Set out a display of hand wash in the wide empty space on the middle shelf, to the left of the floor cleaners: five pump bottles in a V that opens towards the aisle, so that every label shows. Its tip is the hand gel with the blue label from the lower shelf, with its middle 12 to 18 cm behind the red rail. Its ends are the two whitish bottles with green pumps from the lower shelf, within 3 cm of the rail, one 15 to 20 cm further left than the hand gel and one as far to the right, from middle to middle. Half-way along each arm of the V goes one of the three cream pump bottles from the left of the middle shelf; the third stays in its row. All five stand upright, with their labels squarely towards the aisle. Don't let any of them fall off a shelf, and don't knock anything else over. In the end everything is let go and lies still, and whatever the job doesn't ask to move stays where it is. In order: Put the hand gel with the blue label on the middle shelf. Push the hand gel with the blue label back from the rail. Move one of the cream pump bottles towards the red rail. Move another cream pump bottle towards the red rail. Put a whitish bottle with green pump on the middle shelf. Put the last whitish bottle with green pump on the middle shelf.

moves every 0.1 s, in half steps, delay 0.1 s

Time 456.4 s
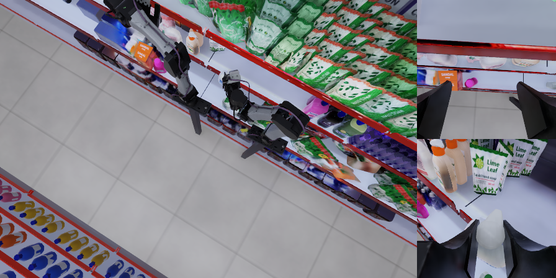C581 R526777378486503599599492514030 L440742432538556573589500454087

R524420507526508518490
R521422505524506519490
R519420505524506519490
R519420505524506519490
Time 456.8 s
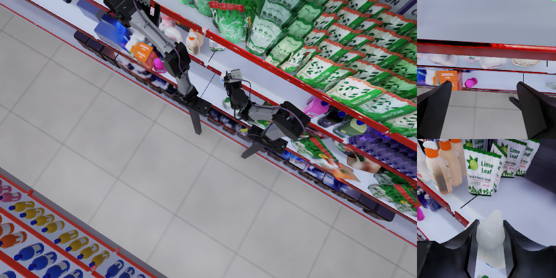C581 R527777378487503599599492513030 L440742432538556573589500454087

R515422506524504519490
R505432504522502520490
R496446502520498519490
R494456501515498519490
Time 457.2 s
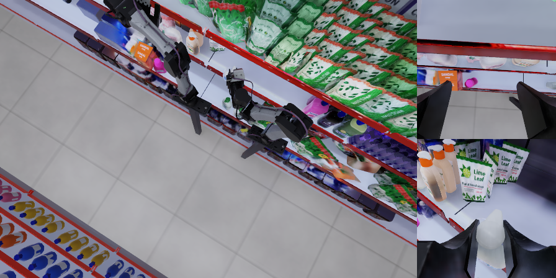C581 R530772379490498599599492510030 L440742432538556573589500454087

R494464501513498516490
R494470501509498513490
R496476500509498511490
R496484500505498509490
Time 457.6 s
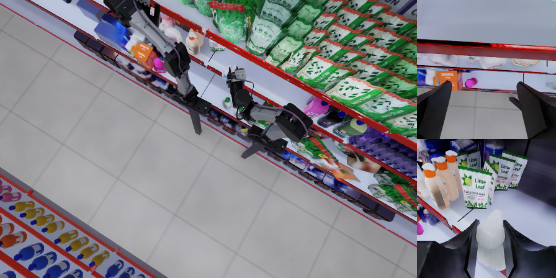C581 R529769379490493599599496509030 L440742432538556573589500454087

R496490500503498505490
R497496499
hold
hold
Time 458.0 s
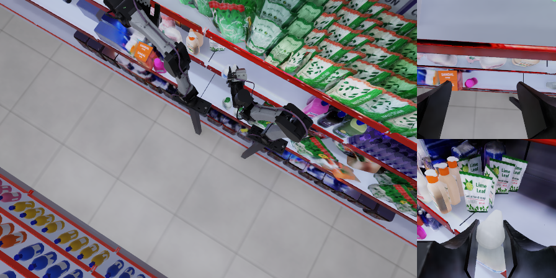C581 R529767379491491599600498509030 L440742432538556573589500454087

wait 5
R507502505500502500490
R518502508500506500490
R541504516501514497490
R560506522501520497490
R569512521501522497490
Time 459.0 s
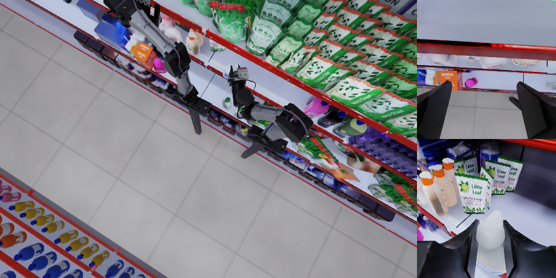C581 R534767381496491599600498504030 L440742432538556573589500454087

R570516519498522496490
R559522511496520497490
R550526507495518498490
R542532502492516498490
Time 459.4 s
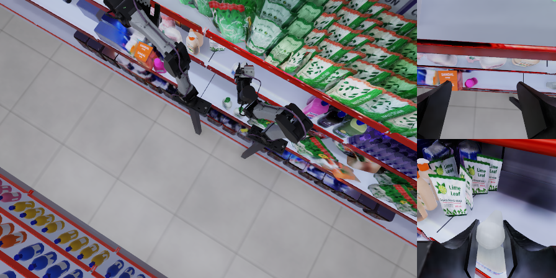C581 R543770384505492600600497495030 L440742432538556573589500454087

R541538500488518500490
R541546500487518501490
R541554500482518501490
R539564501479516500490
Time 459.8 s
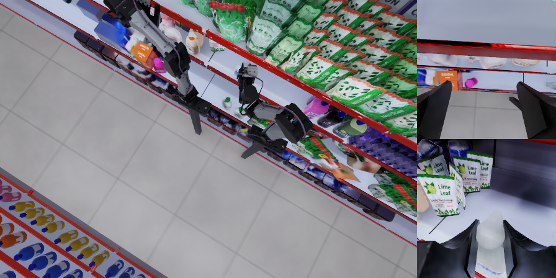C581 R547771385511494599599500489030 L440742432538556573589500454087

R538568502477516496490
R530566504477512496490
R523564508477510495490
R517560506478508494490
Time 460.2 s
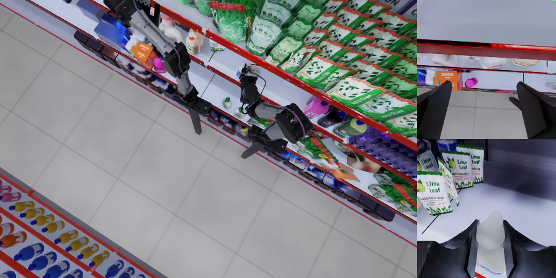C581 R550774385515498599599502485030 L440742432538556573589500454087

R516562509478508494490
R518562508478508494490
R518562508478508494490
R516562509478508494490
R518562508478508494490
R518562508478508494490
R518562508478508494490
R518562508478508494490
R518562508478508494490
R518562508478508494490
R518562508478508494490
R518562508478508494490
R518562508478508494490
R518562508478508494490
R500500500500500500490
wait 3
R499506498499502498490
R496510493498504496490
R498518492496508493490
R502528492493512492490
R506538494491514491490
R512546498488514491490
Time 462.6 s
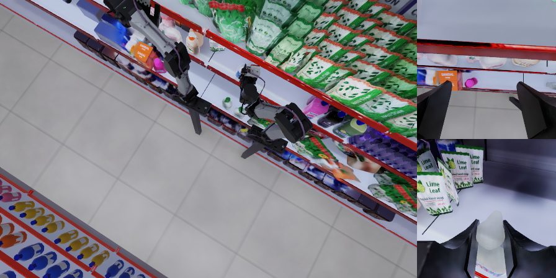C581 R549775385517498599599502483030 L440742432538556573589500454087

R514544504489512492490
R511538508490510494490
R508534507491508496490
R507528508492506498490
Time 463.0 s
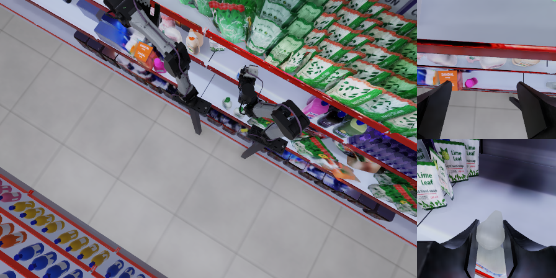C581 R550780385518502598598499482030 L440742432538556573589500454087

R508522507495506498490
R507520505494506497490
R505520504494506497490
R502518504495506496490
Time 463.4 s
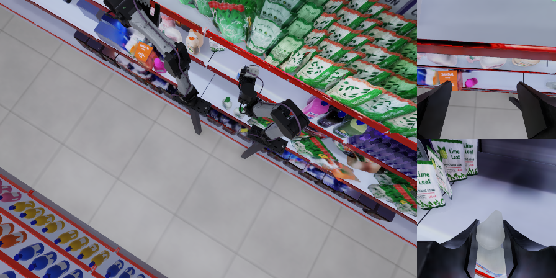C581 R550780386519502598598500481030 L440742432538556573589500454087

R502518504494504494490
R504514503495504496490
R504502503
R504500503
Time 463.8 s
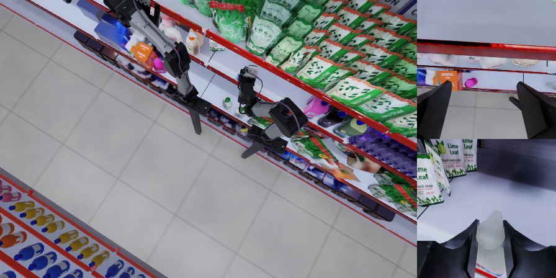C581 R550782386520504598598498480030 L440742432538556573589500454087

hold
hold
hold
hold
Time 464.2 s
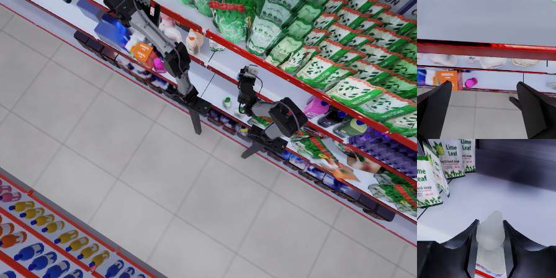C581 R551782386521503598598499479030 L440742432538556573589500454087

R502504499
R502504499
R500504500499500498527
R500504500499500498527
R499506498499500498521
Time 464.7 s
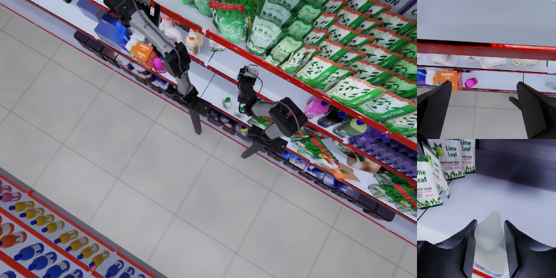C581 R550779387521501598598502479055 L440742432538556573589500454087

R505526493492500493500
R506530490491500491500
R506528490491500491500
R507528492491500491500
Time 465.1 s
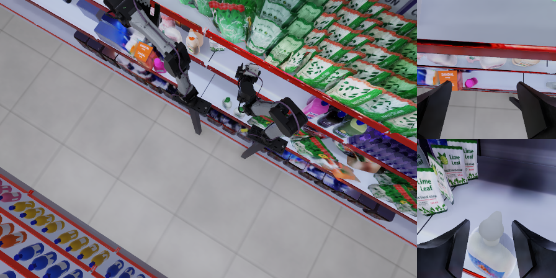C581 R550778387522500598598502478056 L440742432538556573589500454087

R513534474489506492507
R517536461486512492507
R512540443483522494508
R499536432481530495500
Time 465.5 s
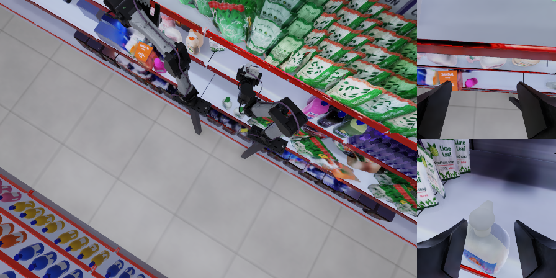C581 R552783383527505596596497473064 L440742432538556573589500454087

R493528438483534498500
R492518452484536500500
R493504467490532503500
R495504471490528503500
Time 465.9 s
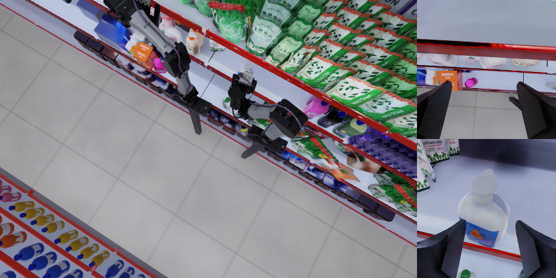C581 R547786377539512591592496462066 L440742432538556573589500454087

R504510470491524500495
R507510471490520499495
R507522471488516500491
R505528472487514501494
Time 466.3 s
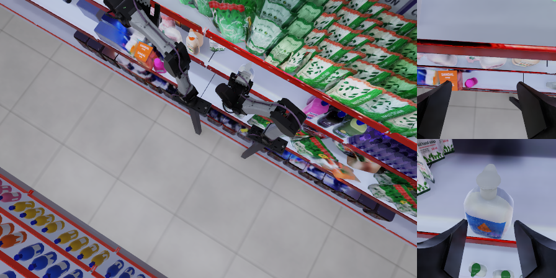C581 R545787375546518587588501453060 L440742432538556573589500454087

R498550476481514506480
R493570479476512511484
R490584490475506512479
R491586500477502513488
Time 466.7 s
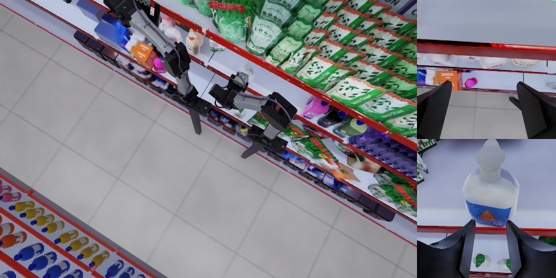C581 R542796374549527583586502448036 L440742432538556573589500454087

R501568518482500508490
R510558531489498506500
R524542535491498500500
R523530538494496497500
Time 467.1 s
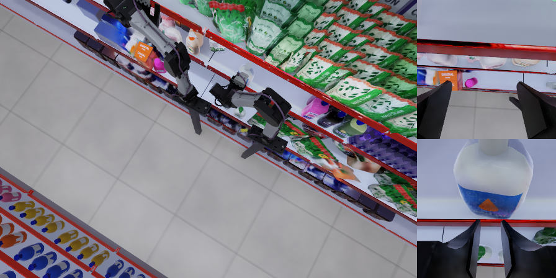C581 R544806377549534580585501447027 L440742432538556573589500454087

R521516546495494496500
R521512550495492496500
R529510557497494495500
R531506560498494496500
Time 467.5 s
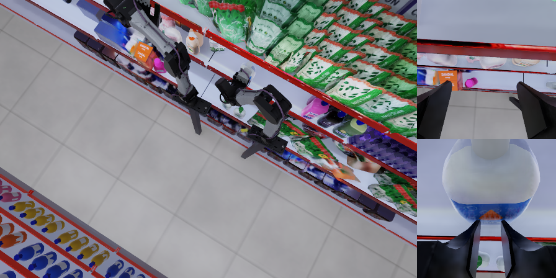C581 R548808383549535580585500447027 L440742432538556573589500454087

R535506563498494496500
R537506562498494496500
R535506559498494496500
R534506554496494497500
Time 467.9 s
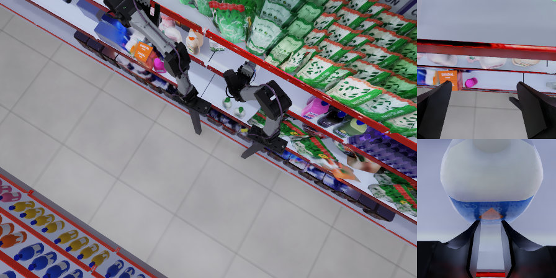C581 R556809393550535579585499447027 L440742432538556573589500454087

R532504553496496497500
R532500553
R524498548500498500500
R518492545503500501500
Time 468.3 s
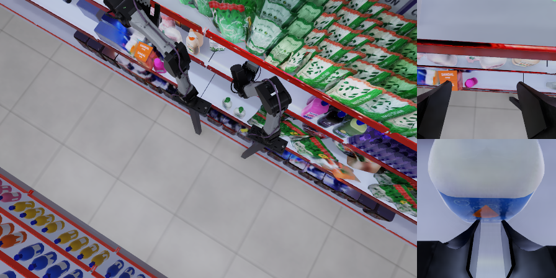C581 R563812399551537578584496447027 L440742432538556573589500454087

R506488536
R498488526
R495488521
R495488519
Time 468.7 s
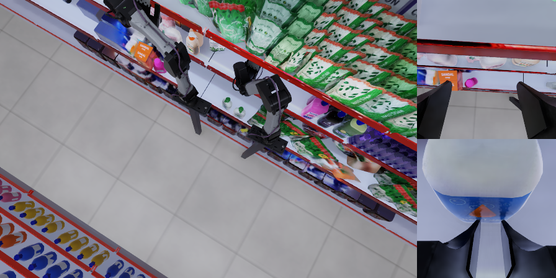C581 R564812401552537577584495446027 L440742432538556573589500454087

R495488519
R493488520505498504500
R493488520505498504500
R493490516
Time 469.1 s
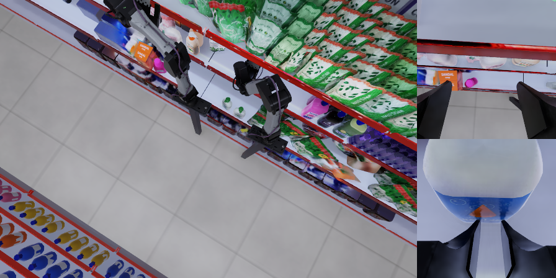C581 R564811402551537578584496446027 L440742432538556573589500454087

R493494508
hold
hold
hold
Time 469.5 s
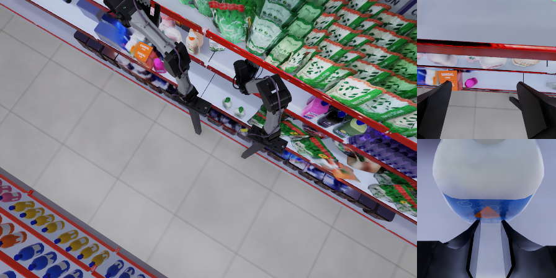C581 R563810403550536579585498447027 L440742432538556573589500454087

hold
R494504481496500497500 L500504500503502501500
R486506462492500498500 L503506501507504501500
R494506423480492502500 L505518497511506499500
R506504387468484504500 L509522495518506499500
R538498353458478507511 L517526489524508498500
R559500342450474509511 L522528486530510501500
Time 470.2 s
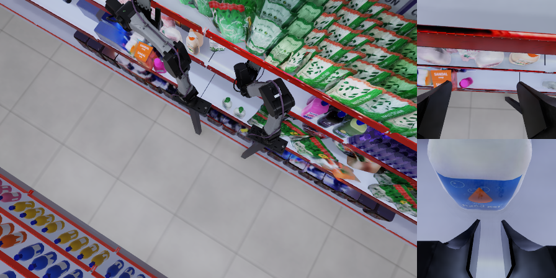C581 R563807393544543579588497452030 L441751431542555572588495453087

R574516336448472508514 L532544487533512502500
R584528330444474506507 L540564489533514502500
R573542327445472503512 L550582491533516502500
R562546326446470505508 L553590493534518504500
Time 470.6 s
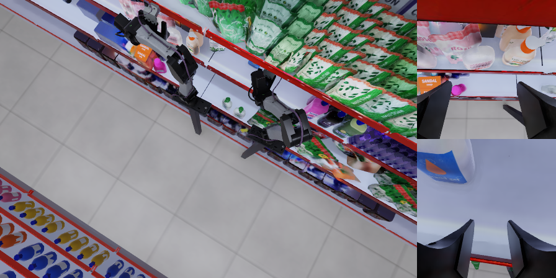C581 R577801374534555576592500460047 L448766426548547574585495448087

R553548327447470507512 L557594496532518505500
R547550325448472508508 L560594497533518507500
R534544330451474511510 L562592496532516505500
R523540334454476512506 L564592496529516502500
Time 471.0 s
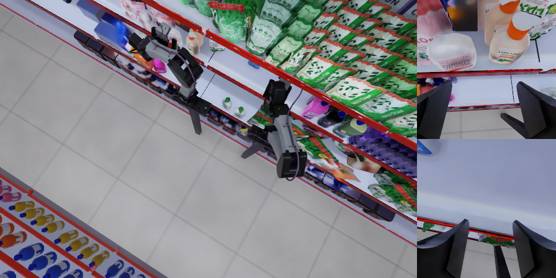C581 R590797355529562573593499463061 L459787421554541573582494443087

R507530348459482513500 L556564510524512503500
R496510365468486516500 L549536526521508500500
R487484390480492513500 L537506530516506500500
R485470407490500510500 L531492524512504498500
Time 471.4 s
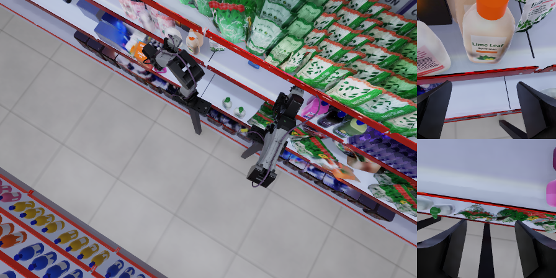C581 R600795336533570563590497456064 L470800420559538571578495438087

R481474433493502508500 L517484518510502497500
R484478450497506506500 L510484510508502498500
R474496473498498508500 L504486507505500497500
R468506488499492510500 L507488505505502497500
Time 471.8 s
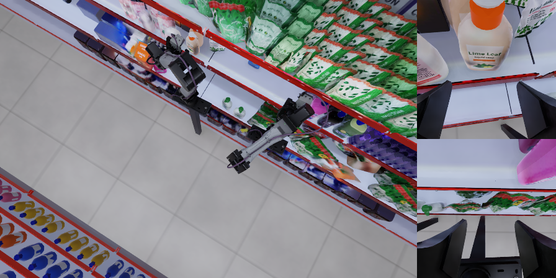C581 R603788327541570559585495447064 L471799422559536572578496438087

R465514494499488510500 L506488503505502497500
R468512495499490510500 L508488502505502497500
R470510496498492508500 L508488502
R472510495498494508500 L507490501
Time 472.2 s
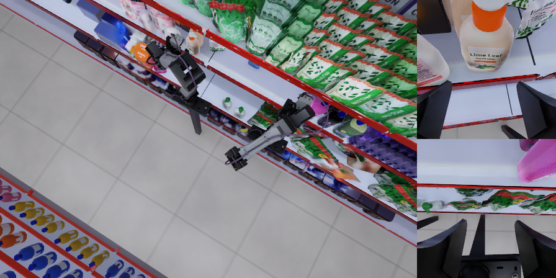C581 R602789327538571560586496449064 L471798422559535573578497438087

R477508496499496507500 L504494500
R485506497
R490504499
R496502500
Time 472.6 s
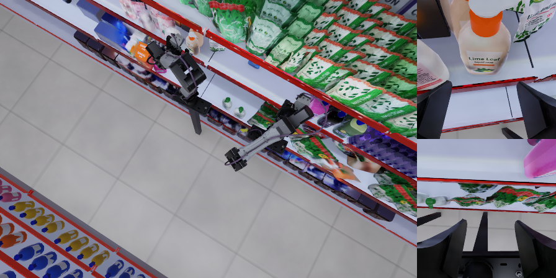C581 R599790327535572560587498451064 L472797422560534573578497437087

hold
hold
hold
L499502523502498504500
L496502546506496506500
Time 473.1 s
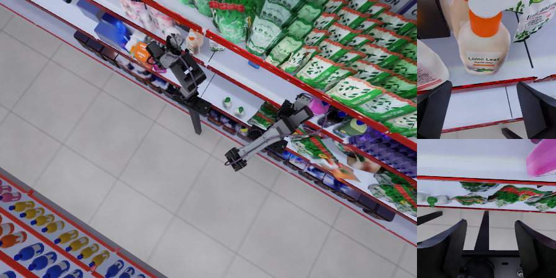C581 R599790326535572560587499451064 L472797423560533573578497437087

L508508564505496504500
L511514574503494505500
L518524566497492504500
L519522558497490504500
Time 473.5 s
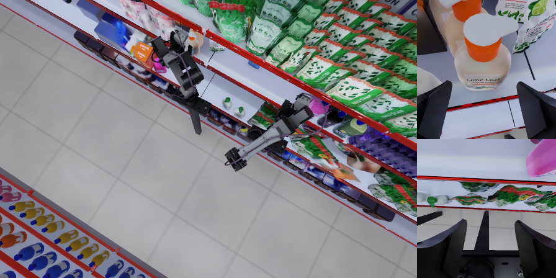C581 R599790326535572560587499451064 L478798429564531570575497433087

L512518542496490505500
L508518527496492505500
L496516518496490505500
L491518512496490505500
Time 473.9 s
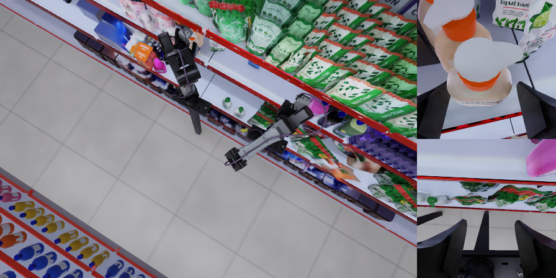C581 R599790326535572560587499451064 L483799433565531569574497432087

L488516511496490505500
L487516509496492505500
L487516509496492505500
L487516509496492505500
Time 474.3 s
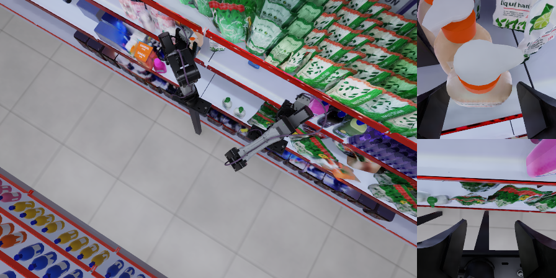C581 R599790326535572560587499451064 L483800434564532570574496433087

L489514509497492506500
L490508508498494505500
L494502506
L496502502
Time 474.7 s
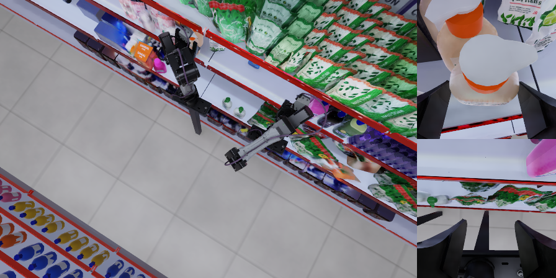C581 R599790326535572560587499451064 L482802434562534571576497435087

hold
hold
hold
hold
L502498499502502499475
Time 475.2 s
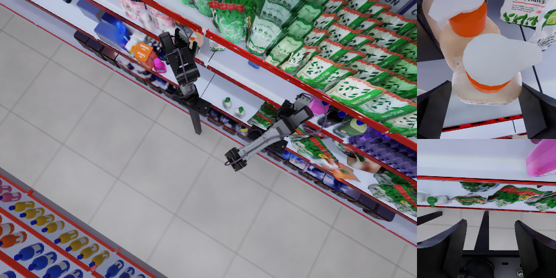C581 R599790326535572560587498451064 L481802435561535571577497436087

L502498499502502499475
L500500500502502499484
L500498500502502499486
L500498500502502499486
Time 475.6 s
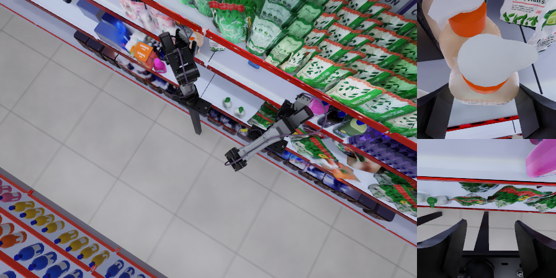C581 R599790327535572560587498451064 L481802435561534571577497436077

L500498500500502500486
L502496492496502497490
L504492486493502495490
L502478483493500495490
L501460481493498495490
L515452478493494492490
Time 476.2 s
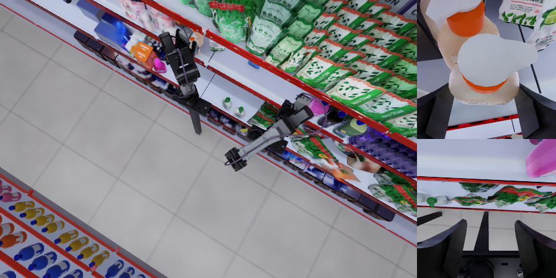C581 R599790327535572560587498451064 L482802433561536570577494436077

L526444481495492491490
L545446482500490491490
L562458475496490489490
L576472467495488487490
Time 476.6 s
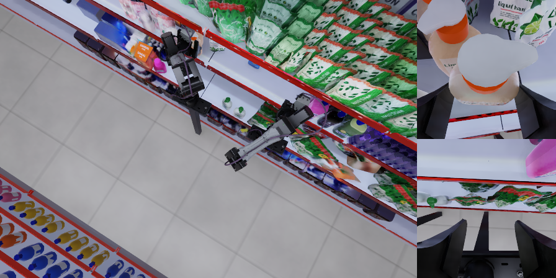C581 R599790327535572560587498451064 L489797428561536570578489438077

L577470474498484488490
L586470473502482492490
L590470473508480493490
L592468477511482496490
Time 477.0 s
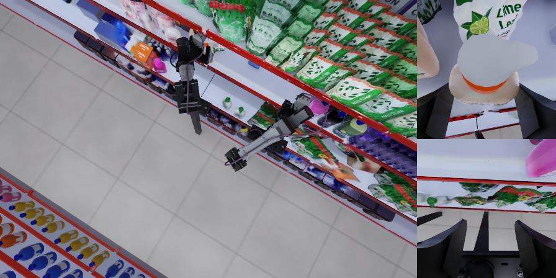C581 R599790327535572560587498451064 L506798418564539566576482437077

L588466481515480498490
L585456489518478499490
L587448493521474500490
L592438493521470497490
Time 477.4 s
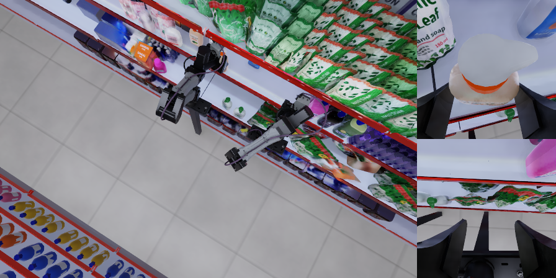C581 R599790327535572560587498451064 L523801407567544561572485432077

L600426495524466494490
L616416491524462489490
L630412483523458483490
L643416478523456476490
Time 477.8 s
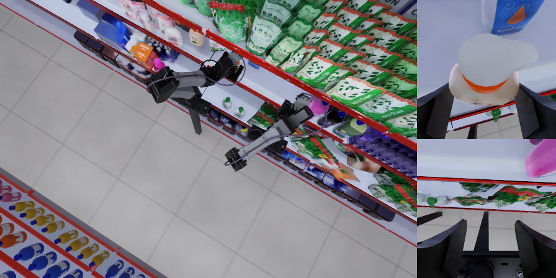C581 R599790327535572560587498451064 L544802394562550561571498430077

L650422474523454471490
L655434487524452469490
L656448496523452467490
L626464513519458469490
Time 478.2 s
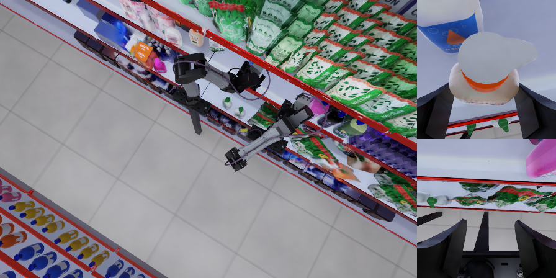C581 R599790327535572560587498451064 L566802387556546569576504435077

L593480524515466473490
L546490525510476481490
L519498522508484489490
L502498517506488494490
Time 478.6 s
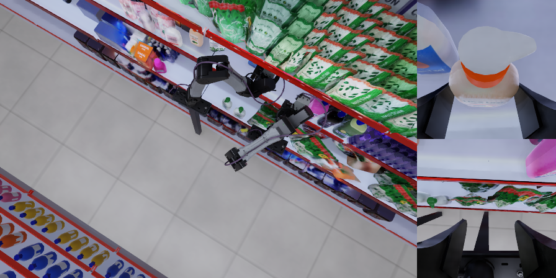C581 R599790327535572560587498451064 L581802387552537577583500444077

L499498514505490497490
L497496511504490500490
L495496512504492500490
L495496512504492500490
